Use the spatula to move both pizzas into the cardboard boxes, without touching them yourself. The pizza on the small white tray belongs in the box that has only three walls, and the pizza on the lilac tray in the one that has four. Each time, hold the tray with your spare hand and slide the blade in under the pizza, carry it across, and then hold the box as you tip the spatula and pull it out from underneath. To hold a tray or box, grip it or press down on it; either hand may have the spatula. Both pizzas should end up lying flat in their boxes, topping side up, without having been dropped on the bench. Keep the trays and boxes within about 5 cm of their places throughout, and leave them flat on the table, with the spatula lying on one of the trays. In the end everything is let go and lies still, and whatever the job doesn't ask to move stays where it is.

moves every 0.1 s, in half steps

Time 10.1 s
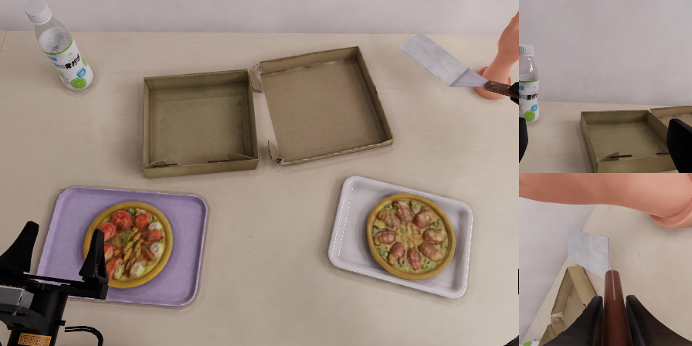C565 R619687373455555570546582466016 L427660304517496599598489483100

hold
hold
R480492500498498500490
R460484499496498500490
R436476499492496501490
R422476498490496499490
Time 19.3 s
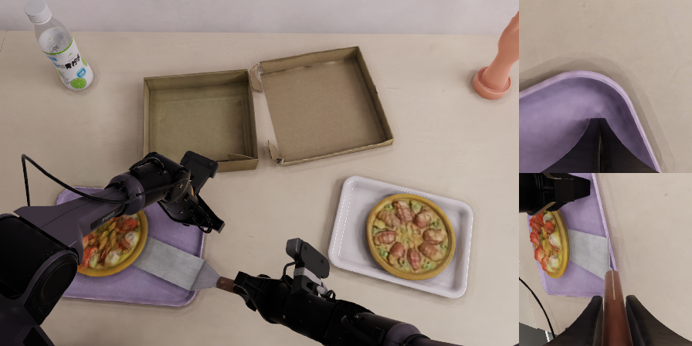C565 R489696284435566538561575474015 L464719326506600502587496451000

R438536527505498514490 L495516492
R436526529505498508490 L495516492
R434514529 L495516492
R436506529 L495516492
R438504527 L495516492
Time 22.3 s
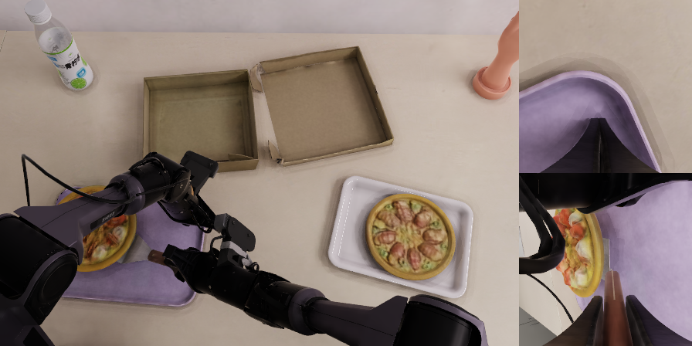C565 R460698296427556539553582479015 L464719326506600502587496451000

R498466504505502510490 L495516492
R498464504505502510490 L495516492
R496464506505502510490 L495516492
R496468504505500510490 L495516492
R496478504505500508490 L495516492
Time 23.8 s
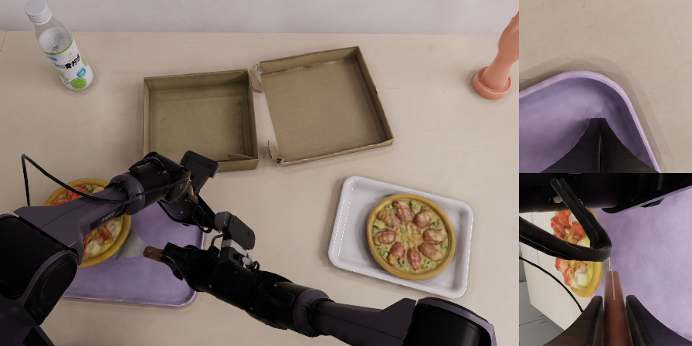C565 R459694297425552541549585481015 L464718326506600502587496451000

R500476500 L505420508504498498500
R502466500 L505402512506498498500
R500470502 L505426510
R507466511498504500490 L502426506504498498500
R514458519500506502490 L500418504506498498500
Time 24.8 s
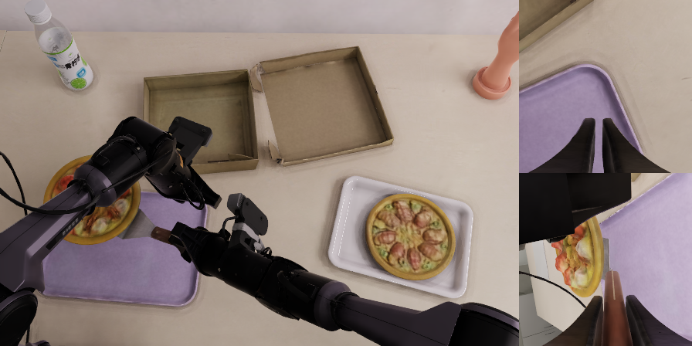C565 R464684302427552545547585479015 L465691329510599508587495452008

R526494528500508500490 L481428514510488497500
R535498535498510500490 L466448531512478499500
R544500545498514500490 L454462552514468499500
R555500558500518500490 L441472569518458501507
R557498564500520500490 L438482577520456500507
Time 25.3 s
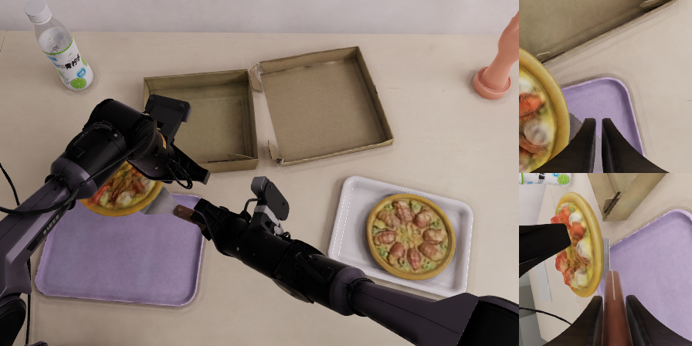C565 R473684312433552553545585473015 L459682336509598518594497467009

R555496566500520500490 L438490579522456498509
R555496566500520502490 L438494581520458498506
R553496566502518500490 L443494573518462499507
R553496564502518500490 L447492564518466499500
R545498559500516500490 L452492554516472499505
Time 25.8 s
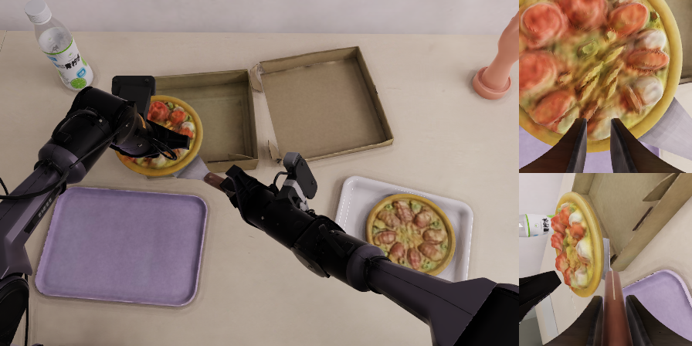C565 R485683325441552562540585467015 L449683348504596529600498492020

R538498553500514500490 L458490547514476499500
R530500546500512500490 L463490539512480499500
R521502540500510498490 L467488535512482499500
R515504535498506498490 L470488530510484501500
R512506531498506496490 L474490528510486501500
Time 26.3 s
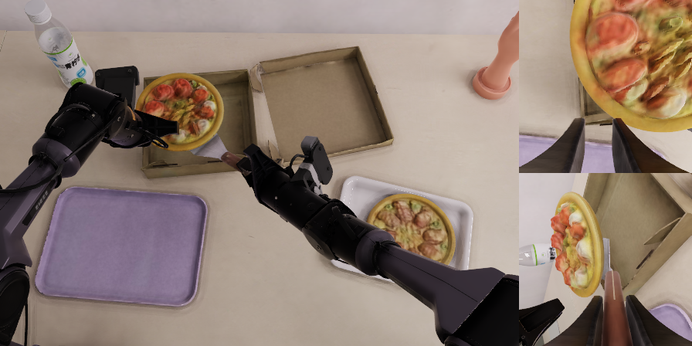C565 R491682334446551567537586464015 L443683354501594534600498503022

R512508525498506498490 L474490526510488501500
R510508521 L476488526510488499500
R505508516 L479490520508492499500
R505506516498504498490 L479490518506492502505
R503504516 L477490520506490502505
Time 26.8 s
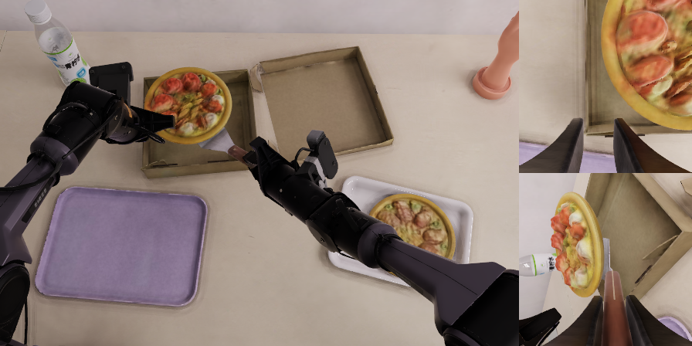C565 R493683337448552568537585463015 L441683356500593537600497507025

R501504514 L479490518506492502500
R505506516498504498490 L483490515506494500500
R505508518 L487488513506496500500
R503508514 L489488511504496502500
R501506510 L491488509
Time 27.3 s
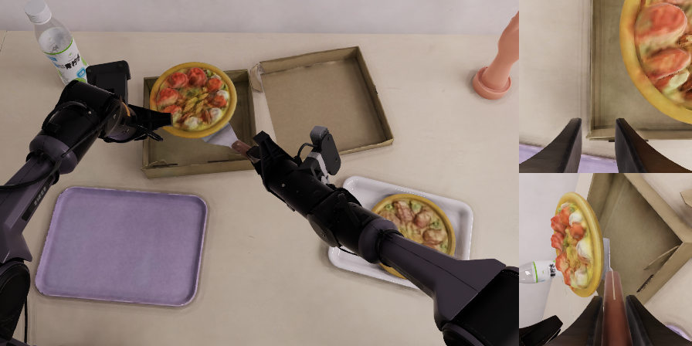C565 R495683339450552569536585462015 L440683357499593538600497509026

R498506506 L489490509
R496506504 L490492507
R496506504 L492494505
R496506504 L496496502
R496504502
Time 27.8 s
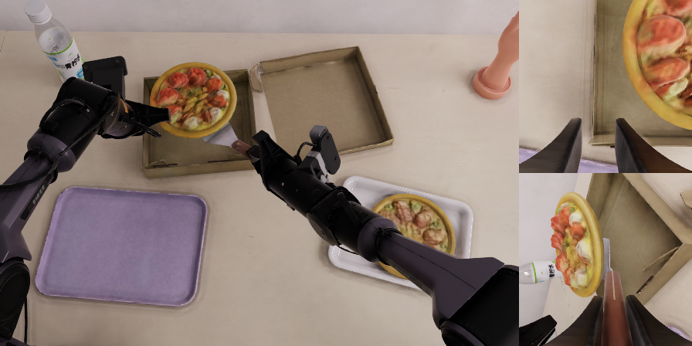C565 R494683339450552569536585462015 L439681358498592540599497510026

R498504502
hold
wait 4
L500520502
L498540504
L500562504
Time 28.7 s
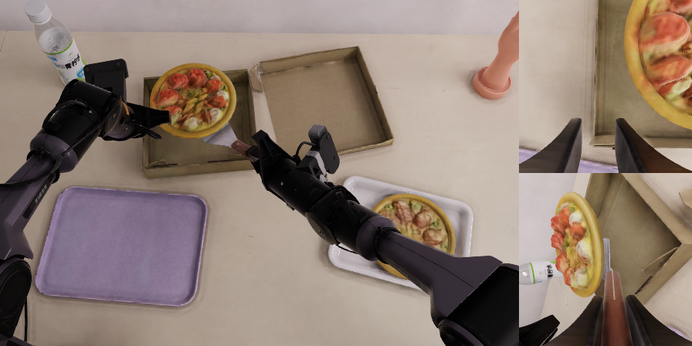C565 R494683340450553569537585461015 L439685358498592539599498511026

L500578502
L500580500
L500578500
L502566500
L502558502
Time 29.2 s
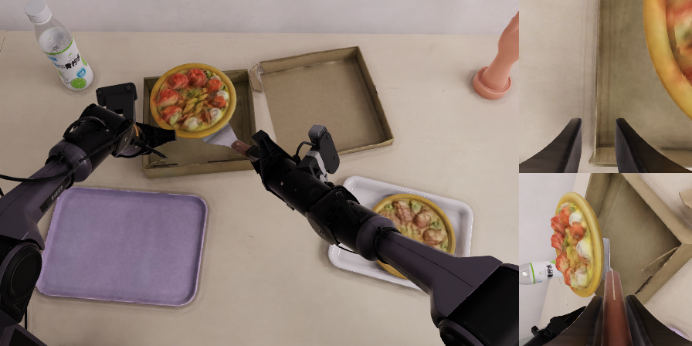C565 R494683340450553569537585461015 L439700358497592538599498511026

L502548500
L502542500
L502534500
L502530500
L502526498
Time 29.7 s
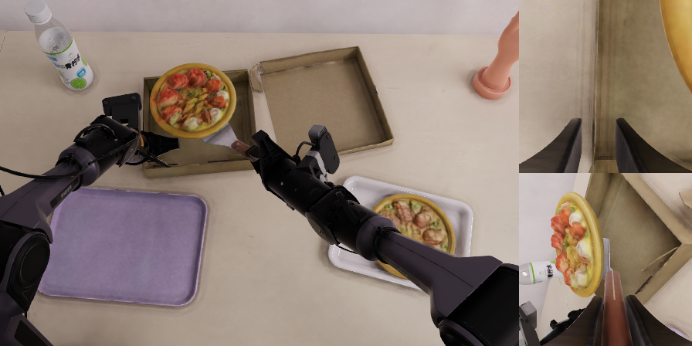C565 R494683340450553569537585461015 L439707358497592539599498511026

L502524498
R496504504494500496490 L502524498
R495508508489500493490 L502524498
R491514511483500485490 L500524496
R489520511478500480490 L500522496
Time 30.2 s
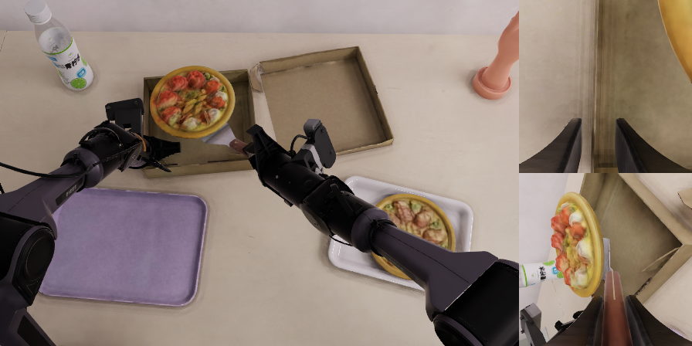C565 R493684342452559565540581457015 L439711358497592539599498511026

R489520513478500478490 L502516496502500498474
R489520511478500480490 L502510496502500498474
R489516509479498482490 L502506496500500498487
R488510505479498482490 L502506496
R494502496479498482490 L502506496
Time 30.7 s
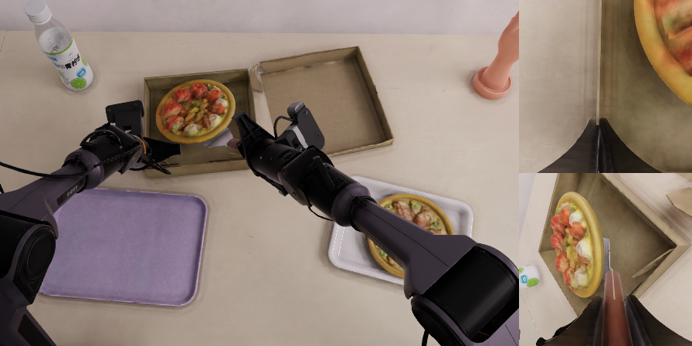C565 R490686345460572557549569447015 L439712358498592539599498511002

R503496490479498482490 L502504498
R509486483478498480490 L502504498
R511478481478498480490 L502504498
R509472483479498482490 L502504498
R507470485479498482490 L500504498
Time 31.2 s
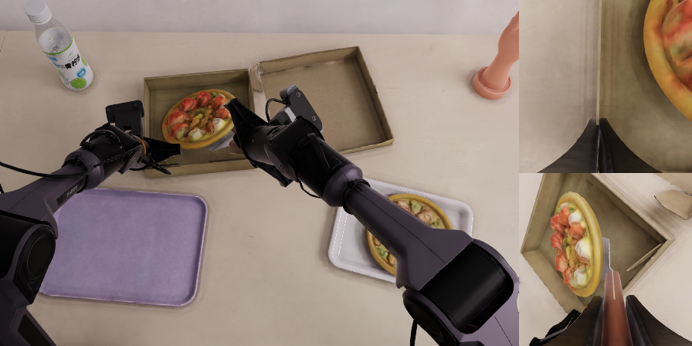C565 R491680344469582548556556439015 L439712358498592539599498511002

R511472483478498480490 L502504498
R515474481476498480490 L502504498
R527474466479498482490 L500504498
R538476453480498481490 L500504498
R547478440485498487490 L502504498
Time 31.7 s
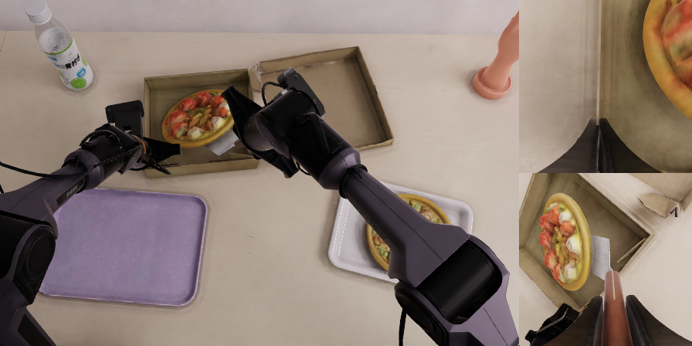C565 R493672341477590538562543434015 L439712358498592540599498511002

R551470436489500493490 L502504498
R549468438494500494490 L502504498
R546474442494500494490 L502504498
R542484447494500494490 L502504498
R538492451494500494490 L502504498
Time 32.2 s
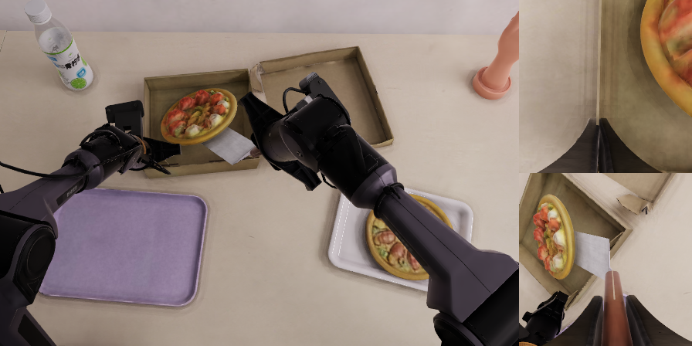C565 R500663332477590538561543434015 L439712358498592540599498511002

R535496457494500496490 L502504498
R531498461496500498490 L500504498
R528500468 L500504498
R522502470498500500490 L502504498
R514504479 L502504498
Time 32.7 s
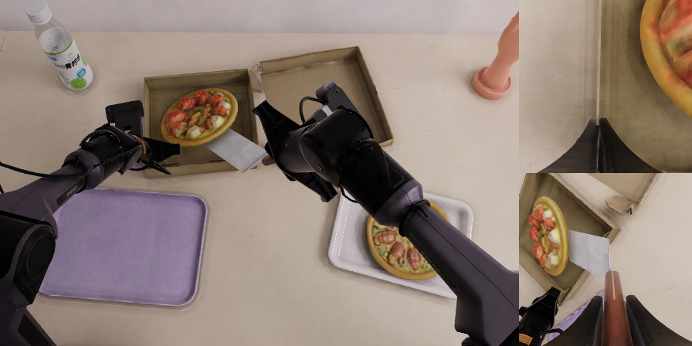C565 R505661328477590538561544434016 L439712358498592540599498511002

R512504479500500500490 L502504498
R512502479 L502504498
R510504479 L500504498
R512504479498500500490 L502504498
R514508477498500500490 L502504498
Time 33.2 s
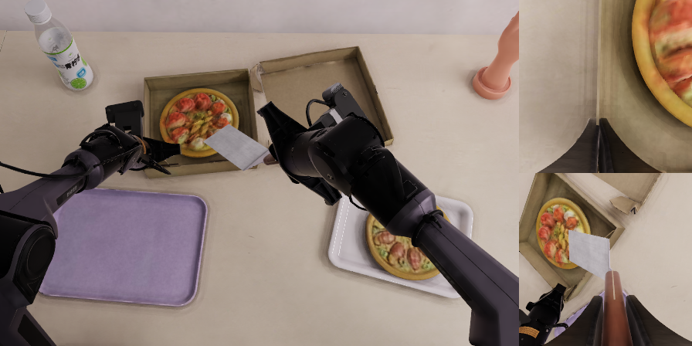C565 R506658326475587541559548435015 L439712358498592540599498511002

R514514477 L502504498
R513516481494500496490 L500504498
R509516483494500496490 L500504498
R509518483494500494490 L502504498
R509518485494500494490 L502504498
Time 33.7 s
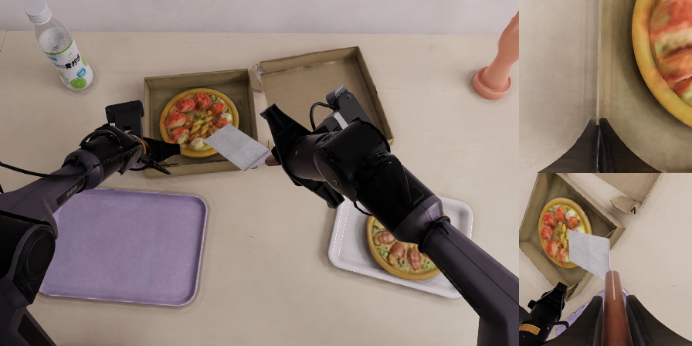C565 R507658325474587542559549436015 L439712358498592540599498511002

R509518485492500495490 L502504498
R507516485494500496490 L500504498
R505510490 L500504498
R503508492 L502504498
R502502494 L502504498
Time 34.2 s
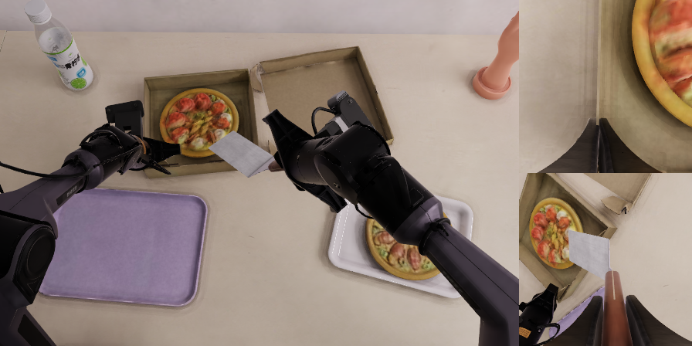C565 R508660324476588540560547435015 L439712358498592540599498511002

L500504498
L500504498
L502504498
L502504498
R504512500501500508490 L500504498500500500525
R508524501503500516490 L500504498500500500525
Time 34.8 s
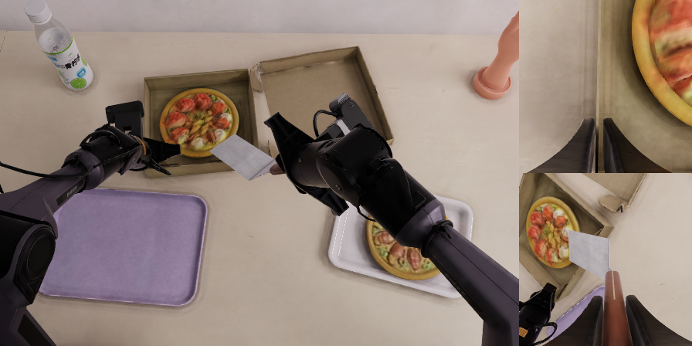C565 R509661323475588539559546434015 L439713358498592540599497511016

R525540508510506527490 L500488500500500500517
R537546517515512537490 L500468502
R542538525521518538490 L500438502
R541528533525522536490 L500410504
R526510530522520526490 L500418504502500502500
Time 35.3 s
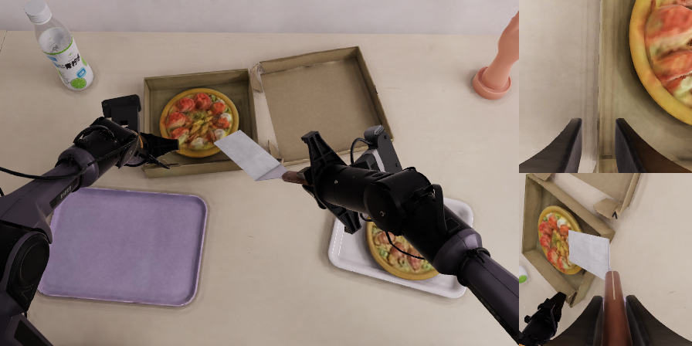C565 R516672323460578548541562433015 L438706358498592539599498512025

R527502538524524524490 L512434503503512508500
R532500546528528524490 L524446500503522514500
R537498557530536524490 L538454501504530520505
R539494565532540522490 L542460505506534524505
R538490571529544518490 L541462507508536525505
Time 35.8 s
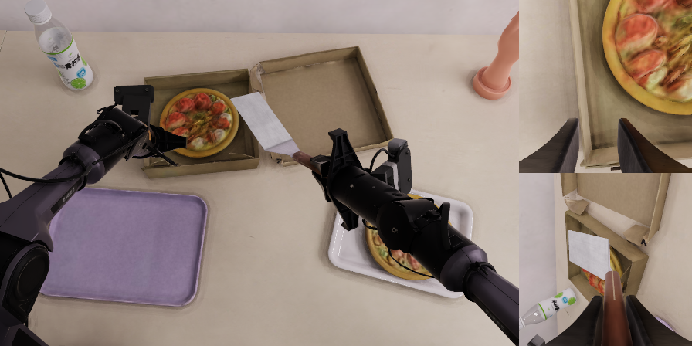C565 R520673331461562568516577439015 L444699358495591540600507496030

R534494576527546516490 L541464507508534525500
R526504578523550510490 L541466507508534525500
R520510579520552504490 L541468505508534527500
R512518573514552501490 L541470505508534527505
R507518570514552497490 L542470505508534527505
